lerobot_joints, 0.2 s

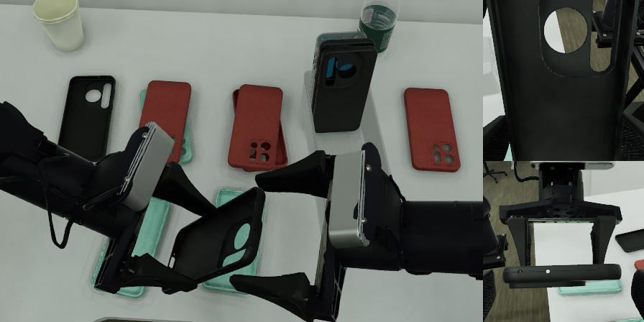R joints 23 74 -39 83 54 -108, 197 -29 260, 11 93 -36, 99 -14 -7, 99. L joints -24 86 -50 -63 62 105, 201 35 200, -15 -81 -57, -99 12 9, 78. Camera 20 -28 691, 50 4 -86, 8 -100 0
{"right_j1.pos": 22.9, "right_j2.pos": 74.2, "right_j3.pos": -39.3, "right_j4.pos": 83.3, "right_j5.pos": 54.4, "right_j6.pos": -107.7, "right_grip.pos": 99, "left_j1.pos": -23.6, "left_j2.pos": 85.7, "left_j3.pos": -50.4, "left_j4.pos": -62.8, "left_j5.pos": 62.2, "left_j6.pos": 104.9, "left_grip.pos": 78}

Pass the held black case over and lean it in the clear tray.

{"right_j1.pos": 23.2, "right_j2.pos": 74.4, "right_j3.pos": -39.0, "right_j4.pos": 83.5, "right_j5.pos": 54.4, "right_j6.pos": -107.5, "right_grip.pos": 100, "left_j1.pos": -23.5, "left_j2.pos": 85.7, "left_j3.pos": -50.4, "left_j4.pos": -62.8, "left_j5.pos": 62.8, "left_j6.pos": 105.3, "left_grip.pos": 68}
